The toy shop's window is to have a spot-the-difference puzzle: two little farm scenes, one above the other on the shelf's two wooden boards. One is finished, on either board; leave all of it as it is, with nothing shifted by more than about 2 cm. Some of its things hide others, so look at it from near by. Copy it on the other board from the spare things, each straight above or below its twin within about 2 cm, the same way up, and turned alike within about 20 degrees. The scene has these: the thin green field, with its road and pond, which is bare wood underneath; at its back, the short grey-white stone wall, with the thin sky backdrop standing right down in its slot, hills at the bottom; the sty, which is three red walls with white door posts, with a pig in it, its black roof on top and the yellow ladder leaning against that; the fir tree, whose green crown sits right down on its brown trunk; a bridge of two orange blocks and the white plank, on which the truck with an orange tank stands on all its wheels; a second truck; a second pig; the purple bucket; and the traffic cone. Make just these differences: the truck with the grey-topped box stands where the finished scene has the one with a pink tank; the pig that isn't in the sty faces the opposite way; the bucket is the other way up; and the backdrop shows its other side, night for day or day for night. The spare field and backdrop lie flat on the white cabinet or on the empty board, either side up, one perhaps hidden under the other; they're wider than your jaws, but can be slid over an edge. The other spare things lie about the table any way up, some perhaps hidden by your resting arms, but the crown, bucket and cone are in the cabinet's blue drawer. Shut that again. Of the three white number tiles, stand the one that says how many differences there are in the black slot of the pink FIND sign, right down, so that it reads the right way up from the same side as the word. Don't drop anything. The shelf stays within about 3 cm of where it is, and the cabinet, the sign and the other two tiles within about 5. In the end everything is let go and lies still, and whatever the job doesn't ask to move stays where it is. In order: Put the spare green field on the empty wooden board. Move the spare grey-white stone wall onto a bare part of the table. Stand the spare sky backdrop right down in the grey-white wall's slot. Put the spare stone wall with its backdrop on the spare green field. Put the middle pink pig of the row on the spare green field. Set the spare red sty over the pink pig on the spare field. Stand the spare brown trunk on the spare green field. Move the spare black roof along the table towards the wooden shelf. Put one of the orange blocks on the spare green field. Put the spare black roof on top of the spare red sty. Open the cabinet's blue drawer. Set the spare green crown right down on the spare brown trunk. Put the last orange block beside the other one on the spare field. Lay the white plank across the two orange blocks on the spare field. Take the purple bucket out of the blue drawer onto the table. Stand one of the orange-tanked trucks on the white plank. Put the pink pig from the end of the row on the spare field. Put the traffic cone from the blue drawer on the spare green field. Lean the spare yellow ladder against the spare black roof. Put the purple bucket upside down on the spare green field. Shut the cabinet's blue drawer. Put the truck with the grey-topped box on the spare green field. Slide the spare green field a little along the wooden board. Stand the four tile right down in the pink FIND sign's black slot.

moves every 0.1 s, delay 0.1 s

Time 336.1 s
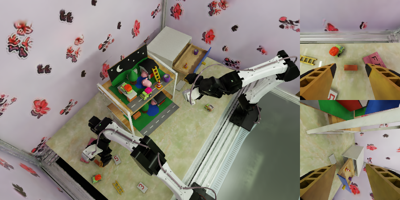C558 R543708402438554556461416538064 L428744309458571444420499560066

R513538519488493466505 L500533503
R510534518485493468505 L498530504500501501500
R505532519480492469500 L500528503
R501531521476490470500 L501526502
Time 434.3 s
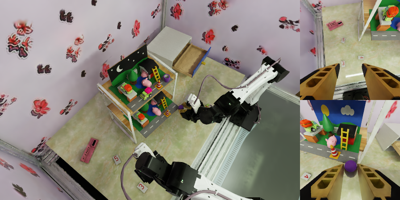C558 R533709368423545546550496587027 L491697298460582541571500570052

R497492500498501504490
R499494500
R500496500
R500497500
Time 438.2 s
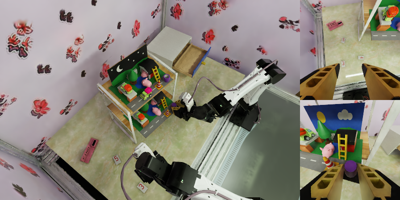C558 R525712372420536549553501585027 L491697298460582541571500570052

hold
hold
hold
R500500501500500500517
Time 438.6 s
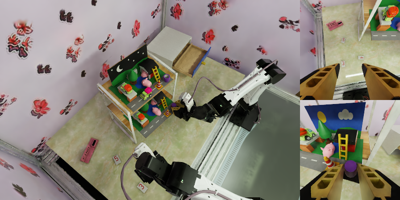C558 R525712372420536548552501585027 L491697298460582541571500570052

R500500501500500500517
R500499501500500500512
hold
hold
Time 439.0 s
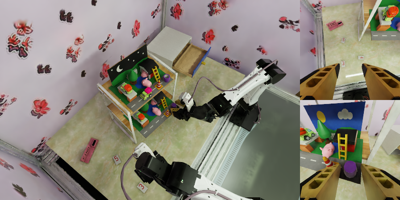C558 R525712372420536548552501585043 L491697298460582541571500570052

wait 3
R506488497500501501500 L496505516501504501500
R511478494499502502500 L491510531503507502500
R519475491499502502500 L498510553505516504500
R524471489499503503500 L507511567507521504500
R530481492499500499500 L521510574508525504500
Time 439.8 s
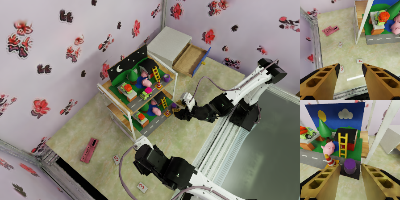C558 R528711371420537548552501586043 L490698308462580547579501561052

R534494497500498493500 L529507575509526505500
R537502521500495487492 L538508572509526504507
R540509540499491482492 L544509569509525502507
R544514558496490480490 L551510564509524501508
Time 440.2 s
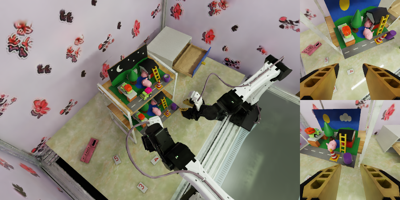C558 R536707372420542544548500588038 L501699332476574563594502534057

R545513566495489480494 L556510560509524500505
R542509562496490488490 L562511555509524500507
R538506556497490494493 L566511551509524499505
R536509549499490497488 L570513545509523498507
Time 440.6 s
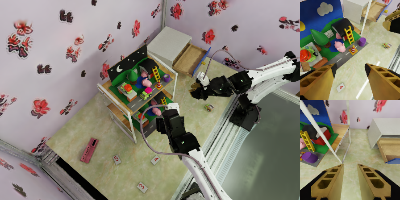C558 R550708398426553541549501587025 L520701350494568573600503506066

R534511545500491498491 L572515541509523497500
R530511538501491499490 L571522537508523497506
R525508533502490500494 L570528534507524498500
R520504531504489504500 L565541528504524497507
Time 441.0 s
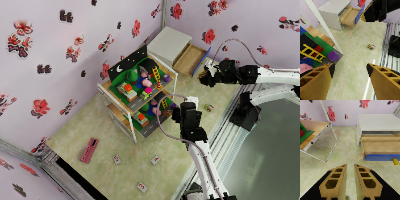C558 R564712419429555544553500585012 L541706362513563576598503480073

R517500531506489507500 L562550523502525497505
R516502531508489509500 L556558517500528497500
R513503531510488511500 L555562514499531497500
R515503531512489513495 L552551523503533497500
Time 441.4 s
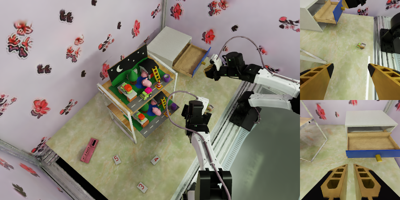C558 R575718434429553547555500583010 L558723370531565570591500459079

R515501532514489514495 L552539532508535496500
R513498532515491514500 L548530537511534495500
R511498531515492513500 L545522541513533494500
R505497525514493511500 L536516528511527494500
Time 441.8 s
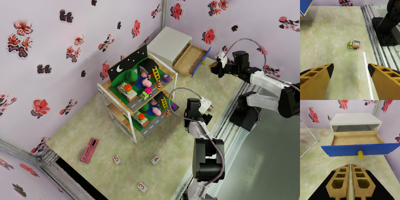C558 R585724447427544552557500582001 L569740380550564558577498436079

R502497521513493510500 L530514515507521495500
R498498513509494507500 L520504504504513496500
R498499508505495506500 L513495503503508497500
R496495502504496504500 L511494501502506497500
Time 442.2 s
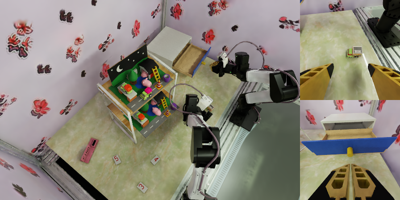C558 R588730454424538553557501582001 L573744387560560553566501425079

R496494500503496503500 L510497498501505497500
R495494498503496503500 L510501495499505497500
R496495498502496503500 L510502495499505497500
R496496498502497502500 L510502495499504498500
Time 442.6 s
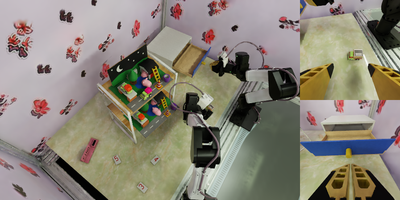C558 R588730455423536553557500582001 L574742389560558554566502425079

R496497497501497502500 L509503495499504498500
R496498497501497501500 L508503495499504498500
R497498497 L508503496499503498500
R498500498 L506504497
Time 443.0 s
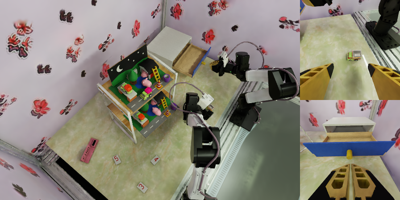C558 R588729455422534552555500583001 L575742388562557553564501423079

L504504498
L501503499
hold
hold
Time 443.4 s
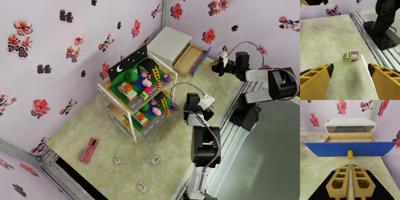C558 R587729454421534551554499584001 L576743387564557551563500422079

hold
R496492507502501501500 L501502503
R493483514504502502500 L503504506501499500500
R489484518504503502500 L507510510
R487484521504504502500 L511512514
R484486525504505502500 L514514516
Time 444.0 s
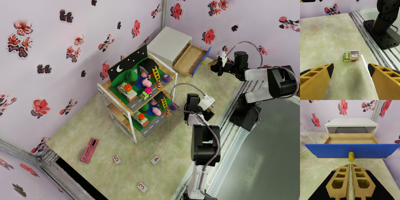C558 R585729455420533550553499585001 L578746388565557550562500421079

R483488527503506502500 L514514517502497500500
R477487531503507503500 L511512516502496501500
R472486534503507503500 L508511516501496501500
R468486536503507503500 L504506514501496501500
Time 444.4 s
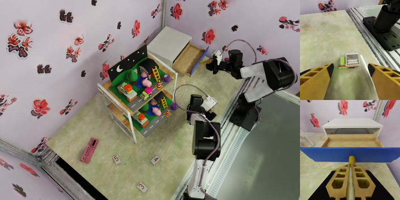C558 R578729459420533549552500585001 L583752390566557549560499420079

R466487536502507503500 L501502513501496501500
R465487535502507502500 L499500509501496501500
R465488535502506502500 L498498509501496501500
R465488533502506502500 L497498508501496501500
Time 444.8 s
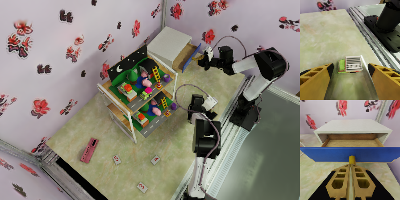C558 R566729467420533550553500585001 L585754392566557549560499420079

R465489532502505503500 L497499507500496501500
R470489528502505503500 L497499507500496501500
R474489525502504503500 L497499506500496501500
R481489520501504502500 L497499505500497501500
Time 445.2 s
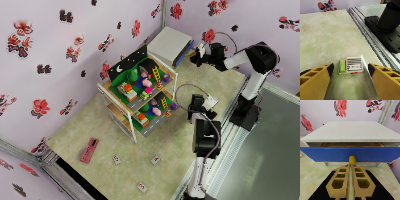C558 R556729474420533550553500585001 L585754393565557550561500421079

R484489517501504502500 L498499503
R489491514501504502500 L499500502
R493496512500504501500
R499503508498504499500
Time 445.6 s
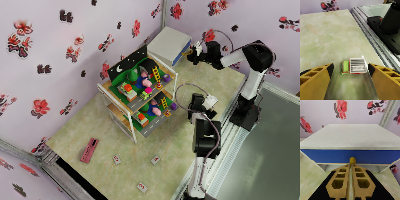C558 R552728476419532550552499585001 L584754394564557552563500422079

R503508504498503499500
R503507504498503499500
R503507505498503499500
R502507504498503499500
R502507504498503499500
R502507504498503499500
R502507504498503499500
R502507504498503499500
R502507504498503499500
R502507504498503499500 L500500500500500500461
R502507504498503499500 L500500500500500500461
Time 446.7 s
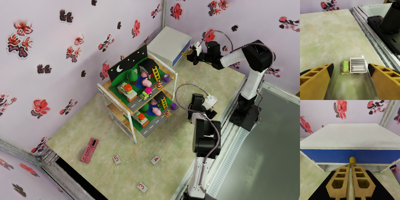C558 R552729476419532550552499585001 L584754394564557552563500422069

R502507504498503499500 L500500500500500500479
R502507504498503499500 L500500500500500500493
R502507504498503499500 L501499500500500500493
R502507504498503499500 L500499500500500500493
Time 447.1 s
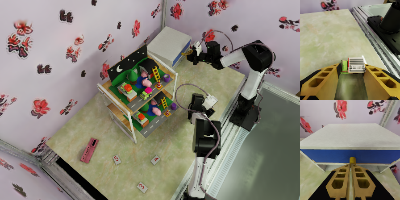C558 R552729476419532550552499585001 L584754394564557552563500422047

R507505495499500499500 L494494497497498501490
R513502486499498499500 L487488495494496501490
R519502481499498498500 L483484484488490503490
R523492482500498499500 L480480474482484505490
R526486485499501496510 L471462465481474508490
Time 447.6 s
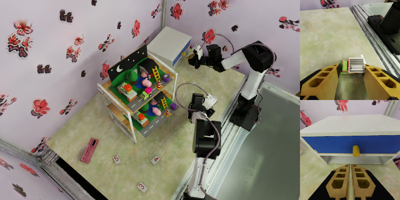C558 R555734471420537547551502586001 L583753393561561551565497424047

R529491484495503492510 L462450460481466509490
R526484485493504490523 L457445452483462509490
R525476488493504488518 L452446447485459509490
R526474486492505486527 L447457438487458509490
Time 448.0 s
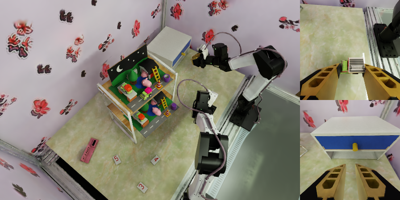C558 R562729467422541547552501586023 L575734385542570558584494446047

R527473486491505485518 L443465434487457509490
R530476482490506484527 L439472431490457509490
R533481478488506483518 L436474431493457509490
R533480477488506483516 L431479429496455508490
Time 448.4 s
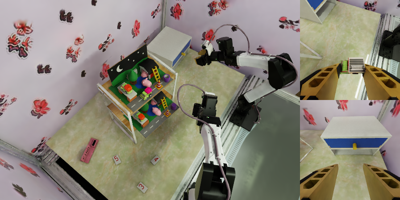C558 R567719462428552545553501585058 L562717369514574566598498481047

R533476478490506484507 L427480430499454508490
R525474485494505488500 L424484437503454507490
R519475491498505492500 L421486443506453507490
R513486495498504494500 L417489461511453506490
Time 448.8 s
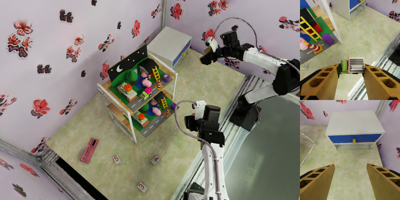C558 R573712457435563543556501583069 L545707352485571569598501520047

R509495496497503495500 L415490476516454506490
R507495498498503497500 L416502488513458506490
R506493499500502498500 L421509496511463506490
R505491501501502498500 L439508496507472505490
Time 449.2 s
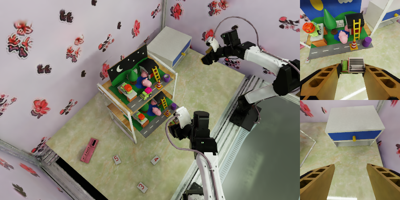C558 R574712456438566541557502582069 L522706346455563563582501558047

R504490501501502498500 L456508494503480505490
R505490501501502498500 L476499496504489504490
R504490502501502499500 L485494499505494504490
R503492501 L489494499504495503490
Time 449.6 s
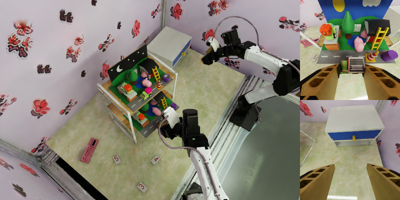C558 R575711456438567542557502582069 L511708348444561557572500570047

R503496500 L490496496503495503490
R503497500 L490498494501495503490
R502497500 L490497494502495503490
R501496501 L490497493501495503490
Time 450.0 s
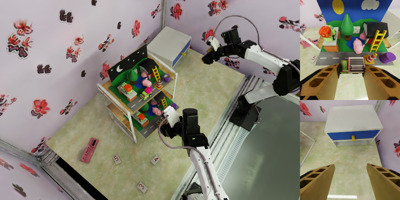C558 R575711456440568542558501582069 L511708349444559558572499570047

R501496501 L490497493501495503490
R501496501 L491498493501496502490
R500497501 L493499494501497502490
L496500495
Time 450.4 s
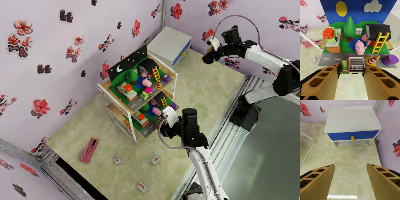C558 R576710456439567543558501581069 L509707348441558557570500572047

L499499497
L500497498
L500498499
hold
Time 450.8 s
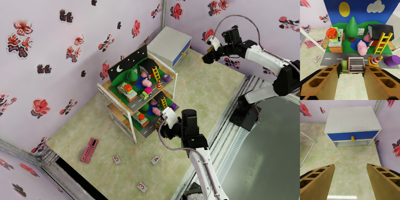C558 R576710456439567543558501581069 L509707347440557556569500573047

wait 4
L499501503
L497501506501501500490
L494504510
L492508513
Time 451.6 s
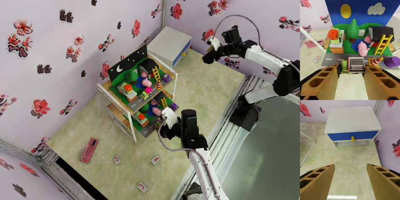C558 R576710456439567543558501581069 L508707347439556556568499574047

L492514514498503499490
L493517514497504498490
L497515512498504498490
L499513510498504498490
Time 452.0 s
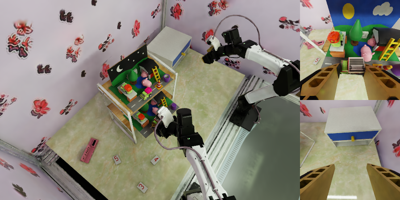C558 R576710456439567543558501581069 L503709349438556555566500575047

L502512508498504498490
L502511507498504498490
L503510506498504499490
L504509506498503499490
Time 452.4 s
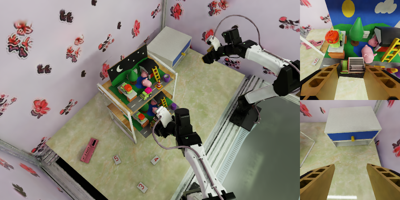C558 R576710456439567543558501581069 L503710350438556555567500575047

L504508506498503499490
L504508506498503498490
L504508506498503498490
L504506505498503499490
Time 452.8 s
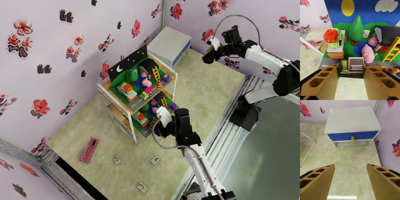C558 R576710456439567543558501581069 L503711350439557555567500574047

L503502503
L502500502
L502500502
L502500501
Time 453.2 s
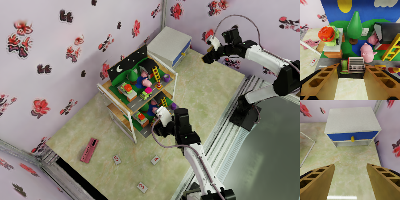C558 R576709457439567543558500581069 L503712351440558556568500573047

hold
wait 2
L500500500500500500518
L500500500500500500518
L500500500500500500513
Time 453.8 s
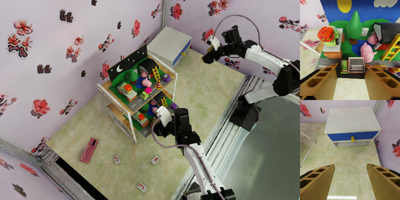C558 R576709457439567543558500581069 L503712351440558556568500573057

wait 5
L503499491499498500500
L507498482497497500500
L513498476497497500500
L516497471497496500500
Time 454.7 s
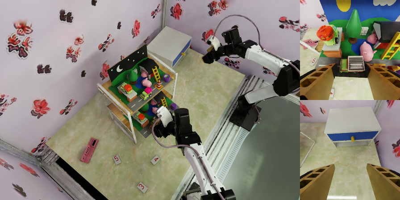C558 R576709457439567543558500581069 L504712350441558556569501572063

L519495474498496498500
L520494478498496496500
L525509488491498491515
L528519496486499487515
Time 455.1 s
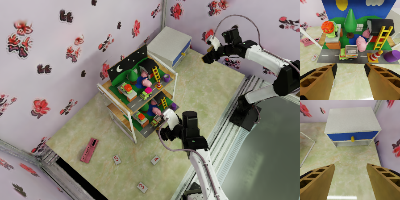C558 R576709457439567543558500581069 L512711346443560556570500571067

L527520504483499485516
L527524506482500483509
L521519500485500487505
L517515495488499491500
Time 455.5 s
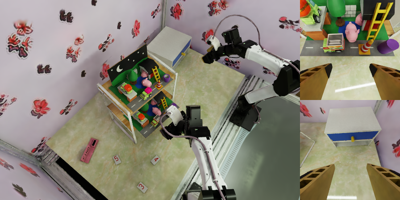C558 R576709457439567543558500581069 L519716350452574548571501570086

L508510497493499495500
L500505503498499497500
L498502503
L498498502
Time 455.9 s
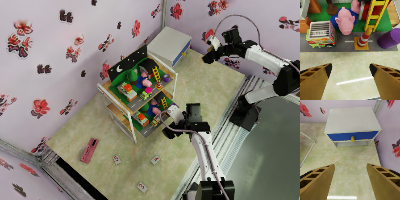C558 R576709457439567543558500581069 L522720351457579543572502569086

L498497502
L497497502
L497497502
L497497501
L497497502
L498497501
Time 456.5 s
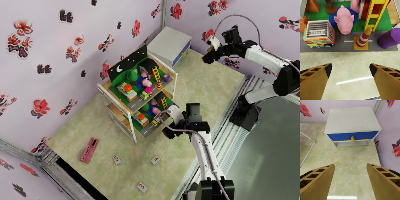C558 R576709457439567543558500581069 L522720351457579543572501569086

L499498501
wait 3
L499500502
L498500504
L494501507
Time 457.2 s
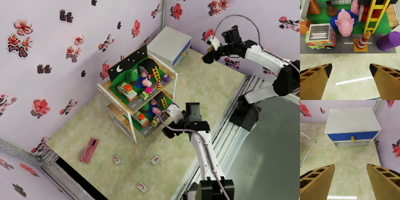C558 R576709457439567543558500581069 L521719352457579544572500570086

L492502508
L491502508
L493501508
L494500509
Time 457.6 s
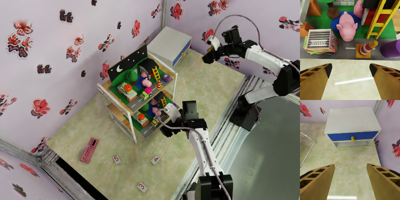C558 R576709457439567543558501581069 L518720353457580542570500572086

L495499510501503501500
L495499510501503501500
L494498511501503501500
L491497512501502502500
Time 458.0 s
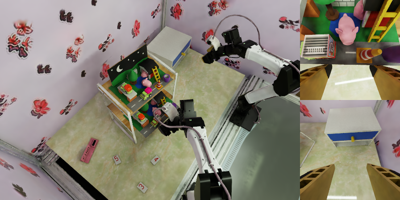C558 R576709456439567543558501581069 L517721355458580542570500571086

L490496513502502502500
L489496513502502503500
L489495514502502503500
L489495515502502503500
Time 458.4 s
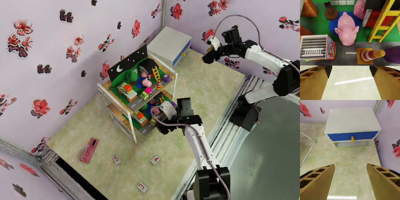C558 R576709456439567543558501581069 L515722357458581541570500571086

L489494515503502503500
L490494514503502502500
L490494515503503502500
L489494516503502503500
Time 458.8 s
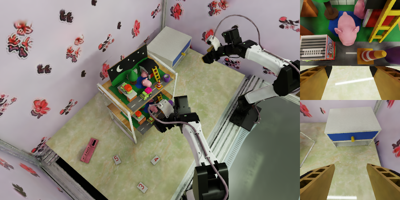C558 R576709456439567543558501581069 L512722359458581541570500572086

L489494516503503503500
L490494515503502503500
L489494515503502503500
L490494515503502503500
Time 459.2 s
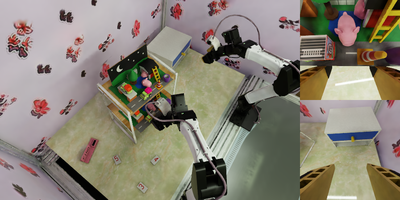C558 R576709456439567543558501581069 L510722362458581541570500572086

L490494515503502503500
L491494514503502503500
L492494513503502502500
L493494511503503502500
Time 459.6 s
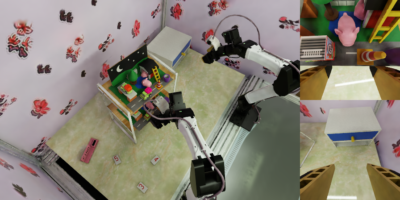C558 R576709456439567543558501581069 L508722364458581541570500572086

L494494510503502502500
L496495508502502503500
L496495508502502503500
L496495507502502503500
